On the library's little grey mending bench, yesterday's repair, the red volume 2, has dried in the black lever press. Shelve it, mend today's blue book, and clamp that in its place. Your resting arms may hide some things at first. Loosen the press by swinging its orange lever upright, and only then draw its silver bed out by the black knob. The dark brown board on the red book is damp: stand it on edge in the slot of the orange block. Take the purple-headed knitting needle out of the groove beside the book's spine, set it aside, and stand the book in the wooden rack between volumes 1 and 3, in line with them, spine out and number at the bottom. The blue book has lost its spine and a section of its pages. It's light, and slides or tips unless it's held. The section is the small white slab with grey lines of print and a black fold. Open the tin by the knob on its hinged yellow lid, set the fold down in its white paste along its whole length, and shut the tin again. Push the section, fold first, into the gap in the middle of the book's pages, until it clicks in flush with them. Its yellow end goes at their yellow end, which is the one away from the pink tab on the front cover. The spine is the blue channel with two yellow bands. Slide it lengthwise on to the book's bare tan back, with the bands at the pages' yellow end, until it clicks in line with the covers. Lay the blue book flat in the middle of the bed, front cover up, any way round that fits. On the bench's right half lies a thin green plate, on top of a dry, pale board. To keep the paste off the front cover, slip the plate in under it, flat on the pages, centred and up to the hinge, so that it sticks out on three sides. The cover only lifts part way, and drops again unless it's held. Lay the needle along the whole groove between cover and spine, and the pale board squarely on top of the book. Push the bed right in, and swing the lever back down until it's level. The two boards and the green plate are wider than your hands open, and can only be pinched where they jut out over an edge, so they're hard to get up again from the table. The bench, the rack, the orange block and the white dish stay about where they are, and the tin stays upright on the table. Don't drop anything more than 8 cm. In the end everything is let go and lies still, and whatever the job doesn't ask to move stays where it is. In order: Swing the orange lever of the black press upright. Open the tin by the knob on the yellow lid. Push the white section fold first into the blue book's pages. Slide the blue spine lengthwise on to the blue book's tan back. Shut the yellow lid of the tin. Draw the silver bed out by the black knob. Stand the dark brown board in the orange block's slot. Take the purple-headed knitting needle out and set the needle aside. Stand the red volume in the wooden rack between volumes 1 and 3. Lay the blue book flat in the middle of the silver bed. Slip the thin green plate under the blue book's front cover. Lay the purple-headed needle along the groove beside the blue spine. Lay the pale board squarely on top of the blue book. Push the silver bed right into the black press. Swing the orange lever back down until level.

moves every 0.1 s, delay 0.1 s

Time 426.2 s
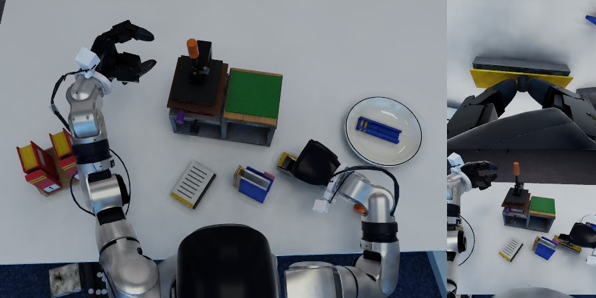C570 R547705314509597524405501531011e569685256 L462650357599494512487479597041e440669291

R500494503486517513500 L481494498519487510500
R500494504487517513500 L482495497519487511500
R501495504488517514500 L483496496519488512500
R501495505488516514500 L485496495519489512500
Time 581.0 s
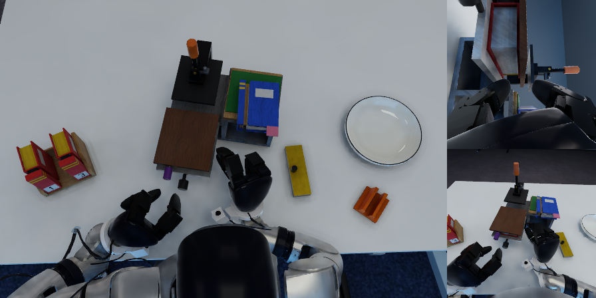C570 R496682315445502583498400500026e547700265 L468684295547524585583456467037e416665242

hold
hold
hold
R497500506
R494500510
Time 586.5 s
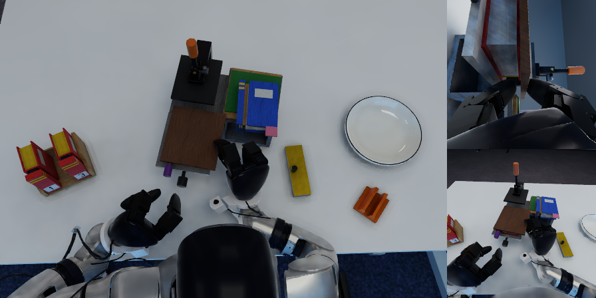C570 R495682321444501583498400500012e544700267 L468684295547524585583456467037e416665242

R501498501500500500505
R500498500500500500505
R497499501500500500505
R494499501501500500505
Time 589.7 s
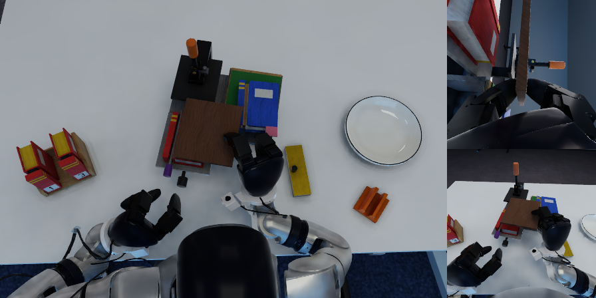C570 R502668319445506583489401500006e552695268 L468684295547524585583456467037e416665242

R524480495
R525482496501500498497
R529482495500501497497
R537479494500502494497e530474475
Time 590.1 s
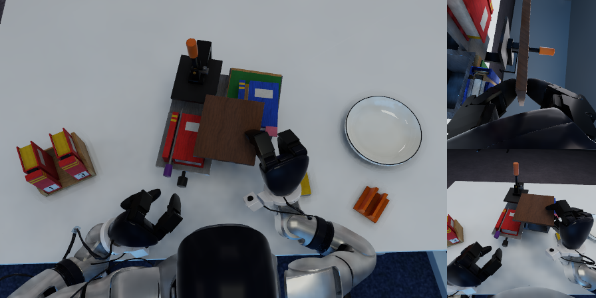C570 R512662318446509584482402499006e562689265 L468684295547524585583456467037e416665242

R524482495e516485482
R525482495501501496497
R530481494501502494497
R531483494501502494497
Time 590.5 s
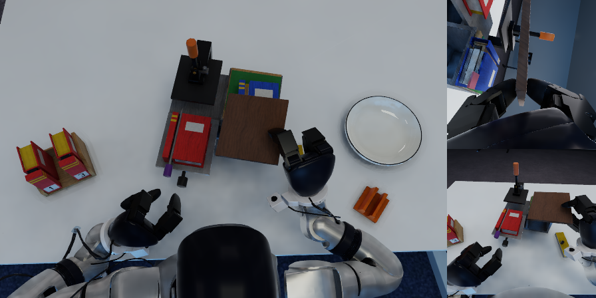C570 R523658317450515585474404501006e571681258 L468684295547524585583456467037e416665242

R530480494502502495497
R532479494502503494497
R537480494500505492497
R539477492501505491497e499487468
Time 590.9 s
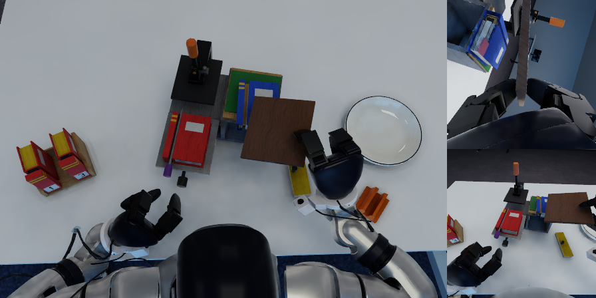C570 R534656314454523586464407506006e576670247 L468684295547524585583456467037e416665242

R540476491501505489497e495495470
R542478491500506487497
R539482491499505488497
R540485490498506488497
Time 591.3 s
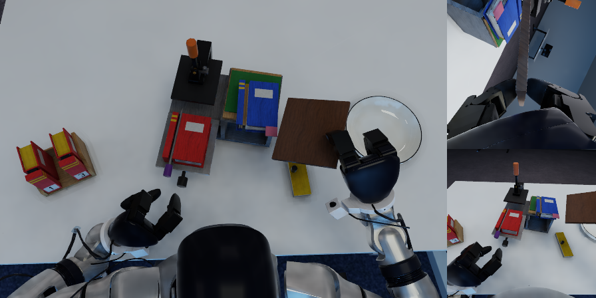C570 R548652312464532588451413511006e575666236 L468684295547524585583456467037e416665242

R542488489497507487497
R535490490497507489497
R535493489496508488497
R538497487495509486497
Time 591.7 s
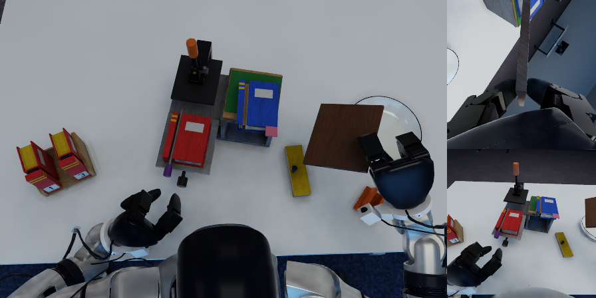C570 R560650309475541588440423519006e574665232 L468684295547524585583456467037e416665242

R530496490496507490497
R529498490496507489497
R530502488494508487497
R534508486492510484497
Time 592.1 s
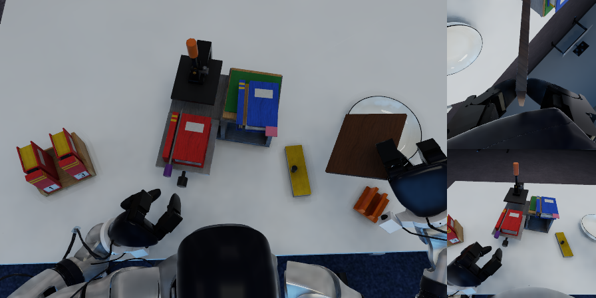C570 R571652305490551585430435530006e574663229 L468684295547524585583456467037e416665242

R532510485491509483497
R529514485491509483497
R527516485491509484497
R524522485490508484497
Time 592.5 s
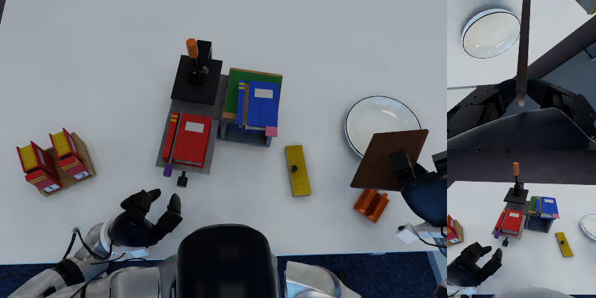C570 R581658300510562578422456545006e573661227 L468684295547524585583456467037e416665242

R521523486490507485497
R515516490494505489497
R510513493496504492497e498507497
R507513495497503493497
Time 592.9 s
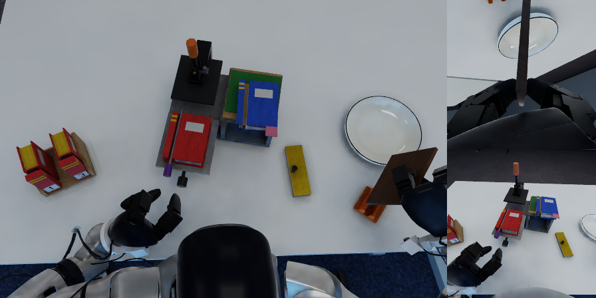C570 R588667296527568568421476556006e572662225 L468684295547524585583456467037e416665242

R506514495496502494497
R505512496496502495497
R503507497498501497497
R502505498
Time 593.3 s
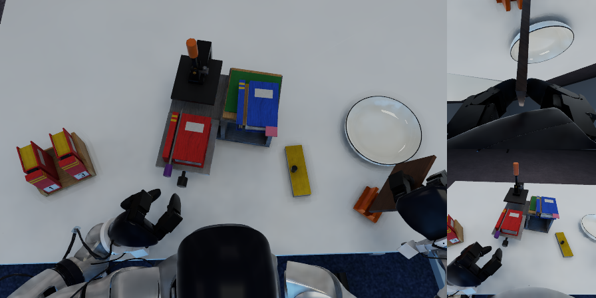C570 R590672294534570563420485559006e571665224 L468684295547524585583456467037e416665242

R502503499501501499497
R502503500
R502503500501501499497
R502503500
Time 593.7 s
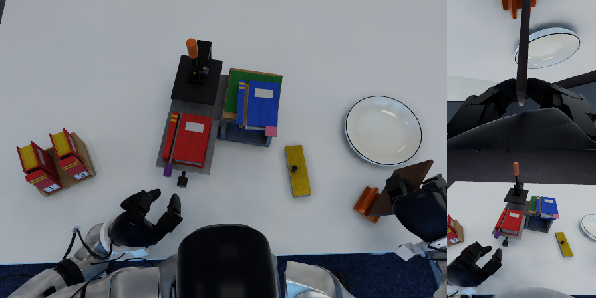C570 R590676293536570561421488560006e570666223 L468684295547524585583456467037e416665242

R501501499502501499497
R501498500
R501495501
R501494501
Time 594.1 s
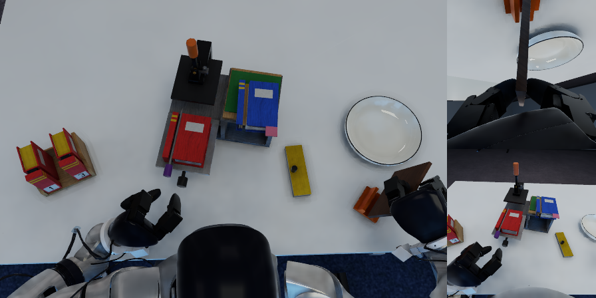C570 R591678293537570561421490561006e570667223 L468684295547524585583456467037e416665242

R501494501
R501494501
R501494501
R501493501
R501493501
R501494500
R501494500
R501494500
R501494500
R501494500
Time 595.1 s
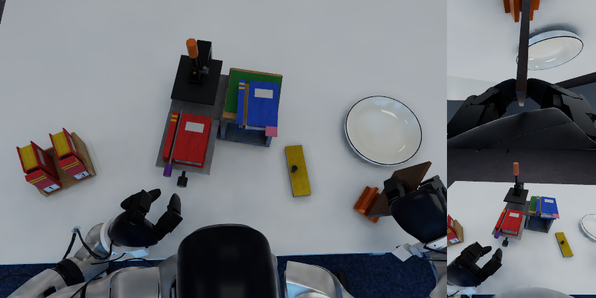C570 R591678293537570561421490560006e570667223 L468684295547524585583456467037e416665242

R501495501
R500497501
hold
hold
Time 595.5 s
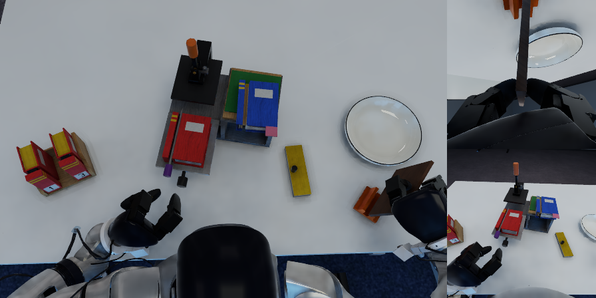C570 R591677293537569562421488560006e570667223 L468684295547524585583456467037e416664242

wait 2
R499504499499499500497 L503500503492502504500
R498509498 L505499506485503507500
R496513497497500500497 L505497506480506508500
R496517496496500500497 L504497504479508506500
R497518498 L502495503479510506500
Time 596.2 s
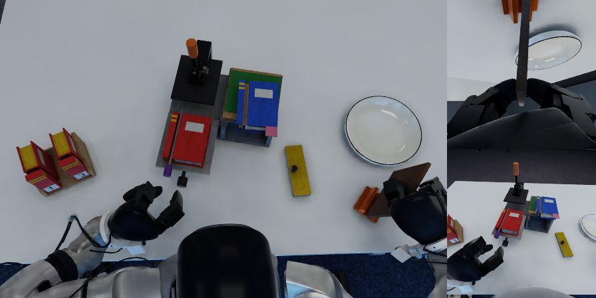C570 R590679293536570562421488560006e569668222 L470684296549542577585458469037e415657245

R500520498 L500493502479511505500
R500519499 L496491502480511506500
R500518499 L494489502480511507500
R500514500 L491486503481510509500
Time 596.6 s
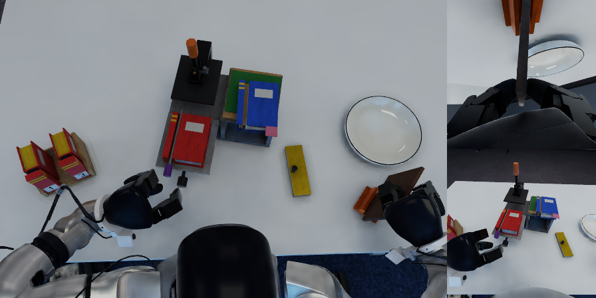C570 R590684292536570561421488560006e568670222 L470682297554562557584457467037e416649249

R500512500 L490484504482510511500
R500509499 L489482505483508514496
R500508499 L489479506484506515500
R500506499 L491481509488499518500
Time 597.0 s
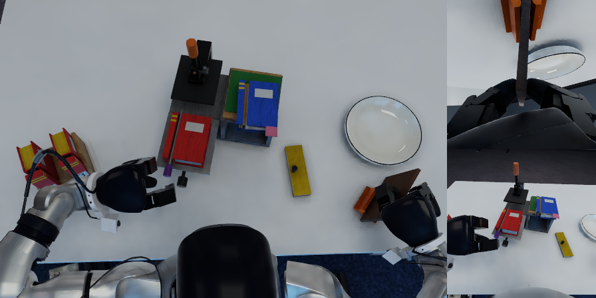C570 R590687292536570561421489560006e568671222 L467677298550578537585462464037e416649252

R500505499 L494484511491494518500
R500504499 L500492512496488515500
R500503499 L504497514500486511500
R500503500499500499519 L506503513502487507500
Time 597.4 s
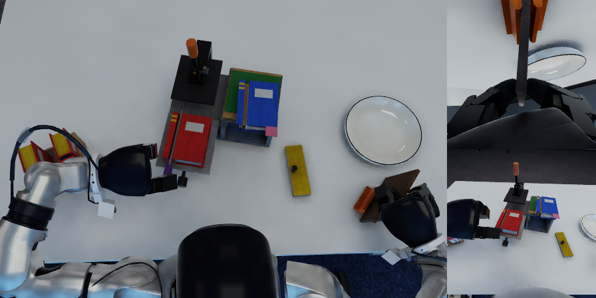C570 R590688292536570561421489560006e568672222 L466673302529590532594480472037e417650258

R500503500499500500519 L507504513504490503500
R500503499499500500512 L505501509503493500500
R500504499499500500510 L502498506502496499500
R500503499499500500507 L500496504
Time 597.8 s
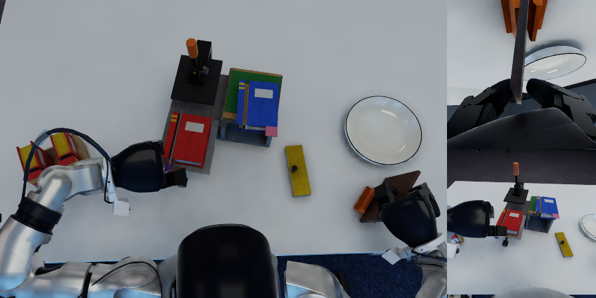C570 R590687292537570561421489560013e568672222 L468675305520591536597486481037e417650258

R500504499499500500506 L499496503
R500504499499500500506 L500496503
R500504499499500500506 L500495503
R498500495498500500505 L500495503
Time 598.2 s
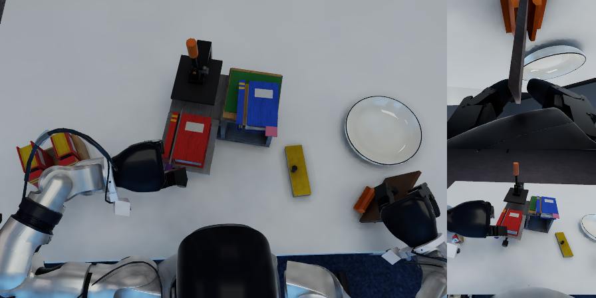C570 R590687293537570562421488560015e567672222 L468675305520591536597486482037e417650258

R496497492498500500505 L499496503
R495495493499500500505 L500495503
R494493495500499500505 L500495503
R495493495500499500505 L500495503
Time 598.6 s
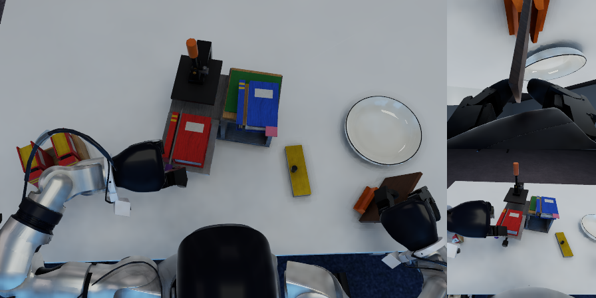C570 R589686290537570561421489561015e567671220 L468676305519591536597487482037e417650258

R495493494500499500505 L500495503
R495494494500500500505 L500495503
R495494494500500500505 L500495503
R495494495499500500505 L500495503
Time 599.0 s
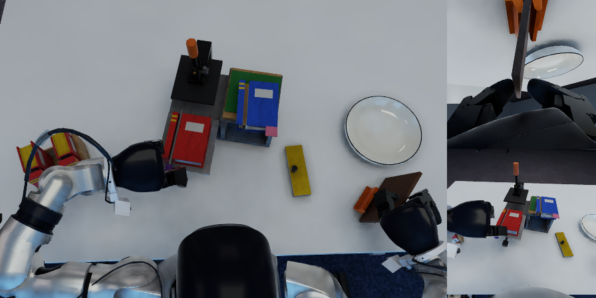C570 R588684288537570561421490561016e566670219 L468675305520591536597486482037e417650258

R496495496499500501505 L500496502
R497498498 L500498501
R498500498
hold
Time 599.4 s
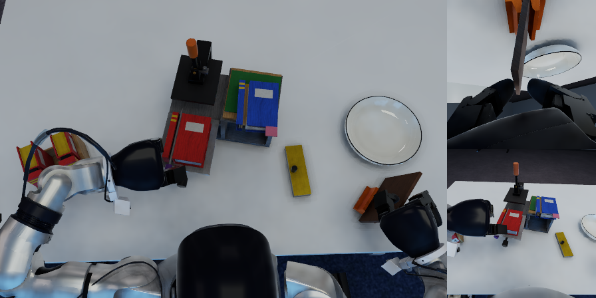C570 R587683287537570561421489561016e565669218 L468675305520591537597485482037e417650258

hold
hold
hold
hold
hold
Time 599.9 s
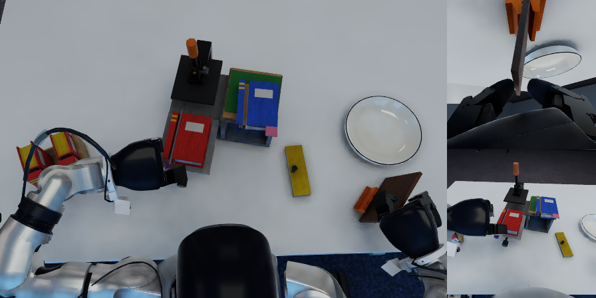C570 R587683287537571560421489561016e565669217 L468674306521591537597485482037e417650258

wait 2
L501506502
L503511504
L504513505500501500500
L504512503
